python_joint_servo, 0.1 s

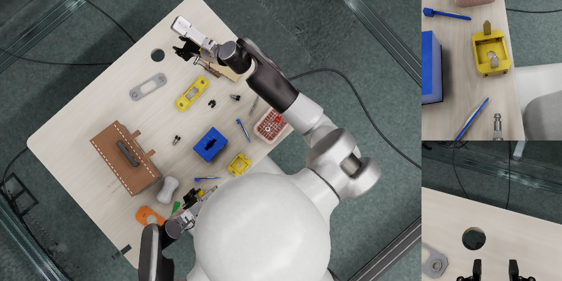R joints 7 17 -6 -94 9 51 13, 531 -210 144, 70 22 -68, 29 -96 -2, 31. L joints 22 42 35 -117 27 24 -50, 123 72 43, -1 -53 -85, -100 5 -2, 48. Camera 182 -22 1421, 5 -4 -100, -67 -74 0
right.servo_j([0.129, 0.297, -0.107, -1.644, 0.163, 0.883, 0.224])
right.gripper.move(0.031)
left.servo_j([0.389, 0.725, 0.618, -2.042, 0.477, 0.412, -0.866])
left.gripper.move(0.048)

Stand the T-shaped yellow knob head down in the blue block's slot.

right.servo_j([0.148, 0.424, -0.152, -1.744, 0.199, 1.023, 0.371])
right.gripper.move(0.025)
left.servo_j([0.448, 0.721, 0.551, -2.066, 0.416, 0.321, -0.748])
left.gripper.move(0.004)
